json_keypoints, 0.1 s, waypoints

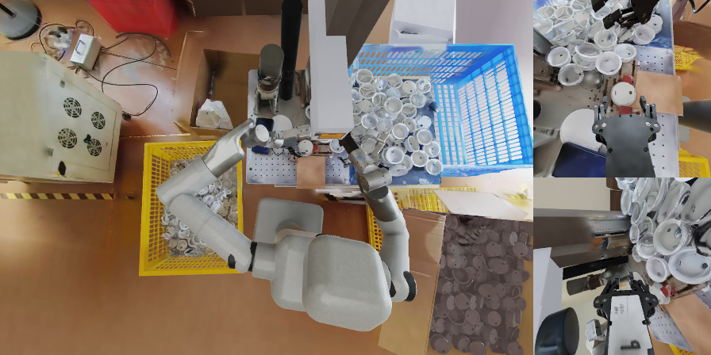R 502 -40 150, 80 44 -41, -34 -22 -91, 22. L 432 84 77, 23 -70 -68, -95 -32 1, 69. Camera 155 177 947, 13 3 -99, 18 -98 0
{"right": {"points": [406.5, -93.4, 198.7, 509.4, -35.5, 168.9, 495.2, -44.9, 130.8]}, "left": {"points": [405.0, 168.0, 158.8, 390.1, 70.0, 77.7, 474.9, 98.3, 77.2]}}

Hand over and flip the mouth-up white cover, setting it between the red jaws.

{"done": true}
